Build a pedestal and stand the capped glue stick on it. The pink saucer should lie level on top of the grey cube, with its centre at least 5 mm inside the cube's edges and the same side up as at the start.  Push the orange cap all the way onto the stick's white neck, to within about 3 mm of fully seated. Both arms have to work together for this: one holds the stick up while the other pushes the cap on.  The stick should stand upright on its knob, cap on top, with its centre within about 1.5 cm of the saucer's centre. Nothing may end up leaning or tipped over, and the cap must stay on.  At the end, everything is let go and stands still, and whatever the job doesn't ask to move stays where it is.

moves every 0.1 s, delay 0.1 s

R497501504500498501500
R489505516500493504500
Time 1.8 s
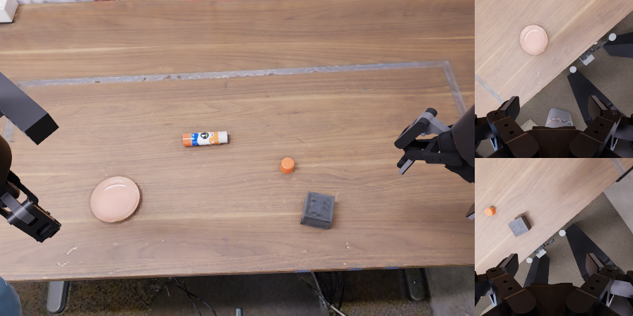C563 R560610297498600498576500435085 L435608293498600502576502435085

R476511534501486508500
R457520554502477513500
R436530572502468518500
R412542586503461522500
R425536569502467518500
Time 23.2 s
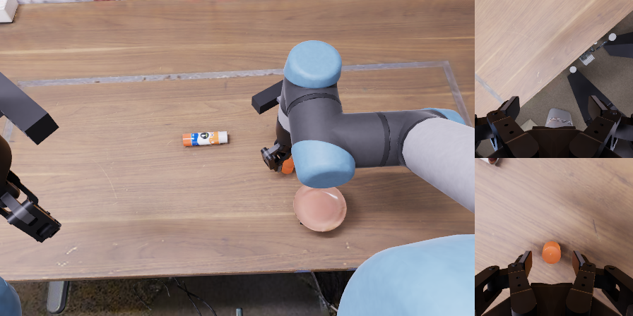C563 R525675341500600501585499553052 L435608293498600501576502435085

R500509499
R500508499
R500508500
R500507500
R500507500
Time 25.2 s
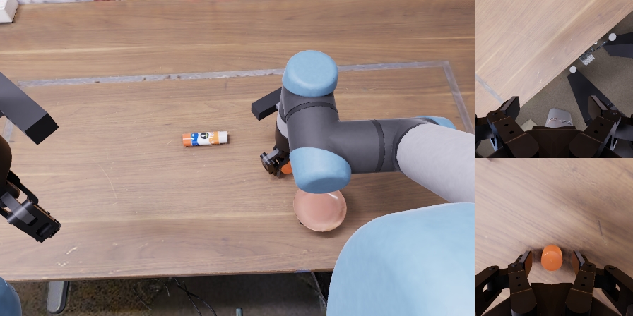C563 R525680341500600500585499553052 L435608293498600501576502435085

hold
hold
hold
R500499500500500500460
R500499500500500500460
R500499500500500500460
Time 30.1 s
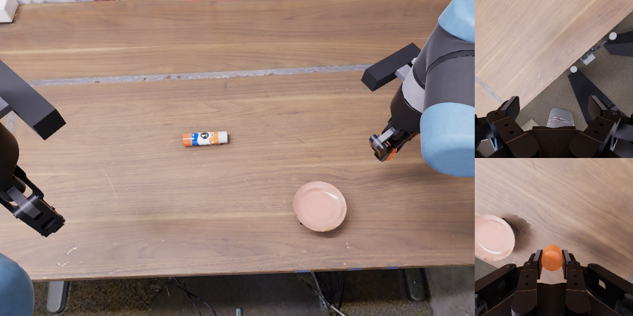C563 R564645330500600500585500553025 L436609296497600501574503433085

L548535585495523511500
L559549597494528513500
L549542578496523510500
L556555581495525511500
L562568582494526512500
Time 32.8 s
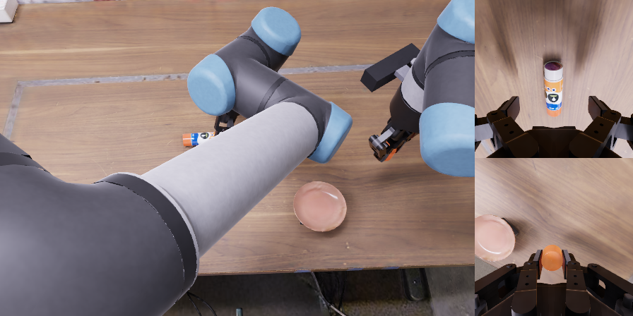C563 R564645330500600500585500553025 L485672358461592497506500400085

L495504500500500499467
L494507500500500499467
L492509500
L492510500500500500483
L492510499
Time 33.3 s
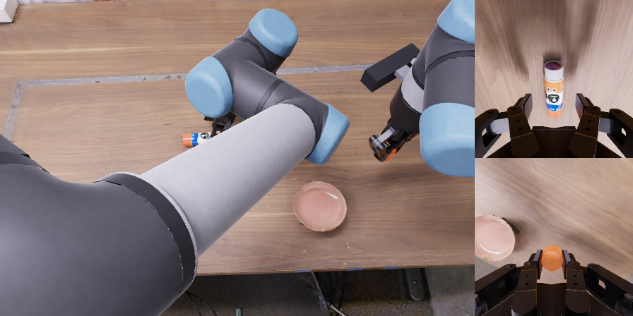C563 R564645330500600500585500553025 L484673358461592498506500400054

L492510499
L493508499
L493508500
L494508500
L494508500
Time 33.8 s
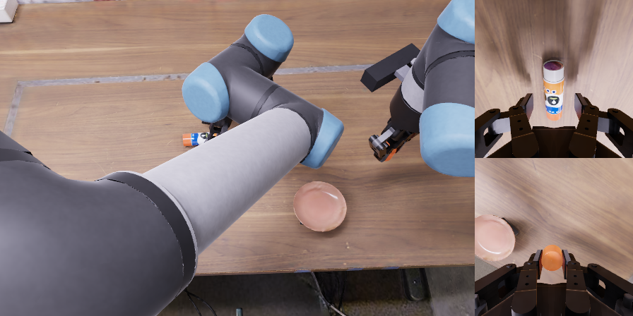C563 R564645330500600500585500553025 L482675358461592498506500400052

L494507500
L495507500
L495506500
L495506500
L495506500
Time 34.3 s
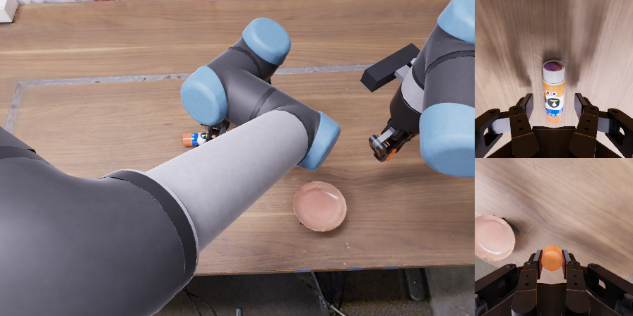C563 R564645330500600500585500553025 L481677358461592498506500400052

L495506499
L495505499
L496505499
L496505500
L496505500
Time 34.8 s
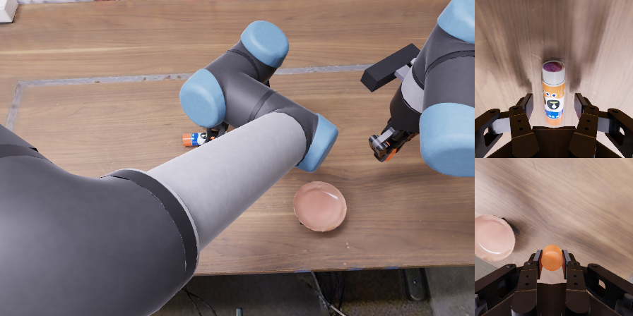C563 R564645330500600500585500553025 L481678358461592498506500400052

L496505500
L495505500
L495505500
L496504500
L496504500
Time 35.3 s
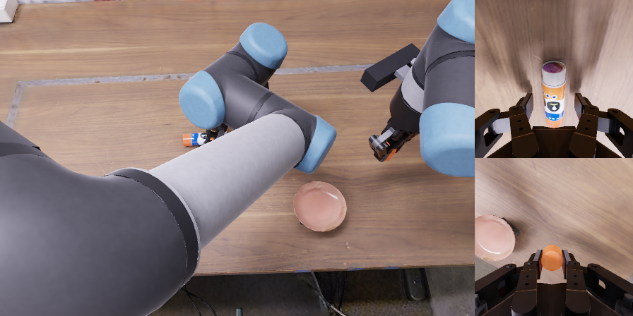C563 R564645330500600500585500553025 L480679358461592498506500400052

L497503500
L497502499
L497502499
L498501499
hold
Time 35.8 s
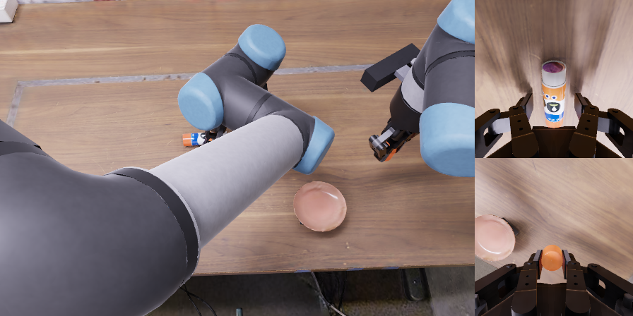C563 R564645330500600500585500553025 L480680358461592497506500400052

hold
hold
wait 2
L501499501500499500460
L501499501500499500460
L501499501500500500460
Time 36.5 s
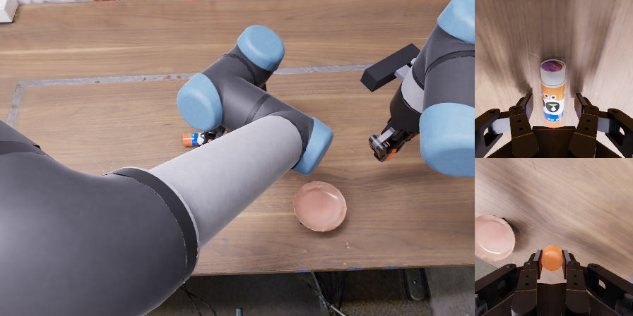C563 R564645330500600500585500553025 L479680358461592497506500400052

hold
L500500500500500500463
L500500500500500500475
L500500500500500500475
L500500500500500500475
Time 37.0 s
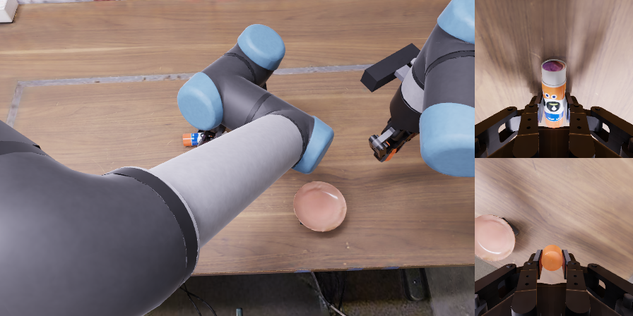C563 R564645330500600500585500553025 L480680358461592497507500400025

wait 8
L500494500
L500488500
L501477499500500498490
L503466498500500495490
L508464495501500488490
L513465491501499481490
L517469488502499475490
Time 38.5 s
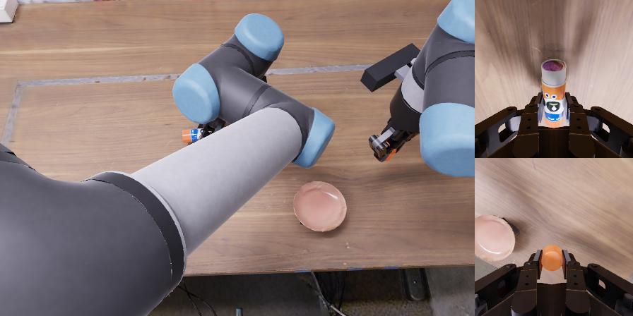C563 R564645330500600500585500553025 L480674357464593497507499400025

L519473486502499471490
L521475485502499468490
L522476484502500467490
L522476484503500466490
L522476483503500466490
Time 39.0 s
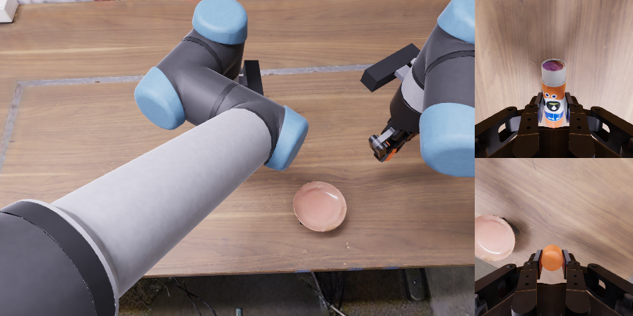C563 R564645330500600500585500553025 L486667354493600499508499400025

L522476483503499466490
L522475483503499466490
L522475483503499466490
L522475483503499466490
L521475483503500466490
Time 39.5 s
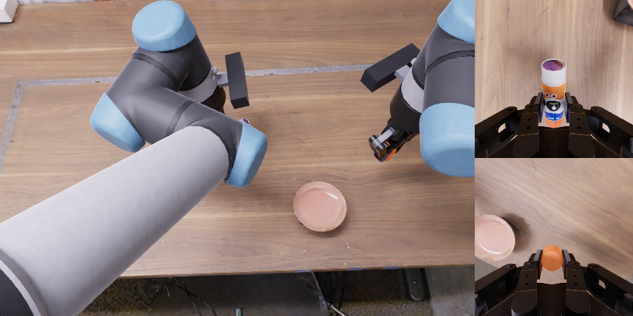C563 R564645330500600500585500553025 L493660349528596502509500400025

L521475483503500466490
L521475483503500466490
L521474483503500466490
L521474482503499467490
L520475482502499467490
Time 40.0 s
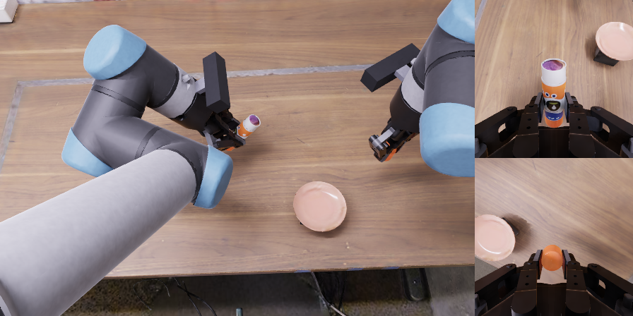C563 R564645330500600500585500553025 L500654345559580506509500400025

L520476482502499467490
L520477482502500467490
L518479482502500469490
L516480483502500471490
L512484486502500477490
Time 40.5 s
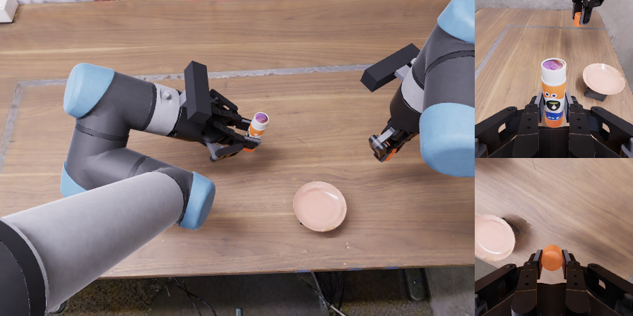C563 R564645330500600500585500553025 L506646340583556509511500401025

L509488488501500482490
L506492491501500488490
L503496494500500493490
L501498496500500496490
L500499498
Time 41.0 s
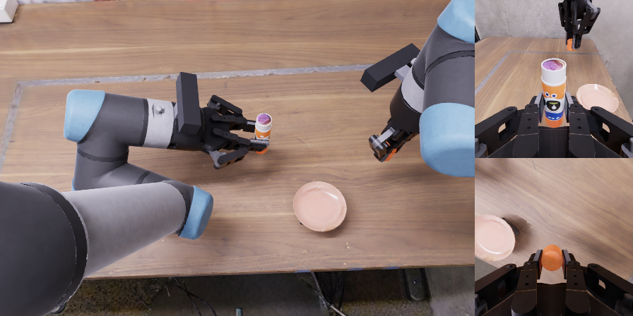C563 R564645330500600500585500553025 L509643337591540510511500401025

hold
hold
hold
R496495501500503500490
R492490501500505500490
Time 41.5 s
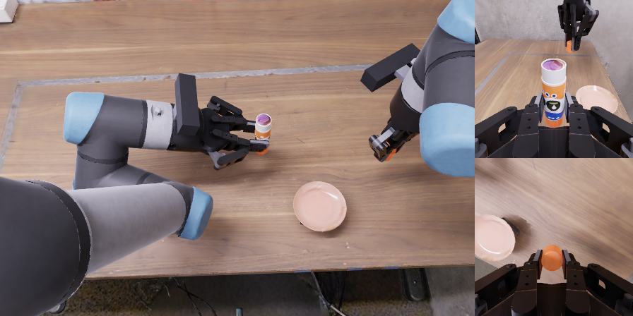C563 R564645330500600500585500553025 L509643337592539510511500401025

R480476503500511500490
R469463505500517500490
R456447507500523500490
R446436508500528500490
R443432508500529500490
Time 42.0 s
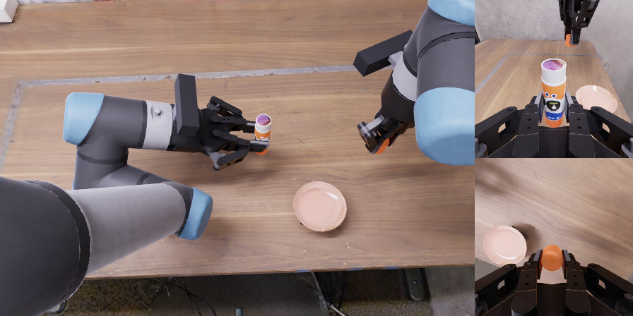C563 R557638331500600500591500542025 L509643337592539510511500401025

R443432508500529500490
R453444506500524500490
R462455504500519500490
R475470503500513500490
R484482501500508500490
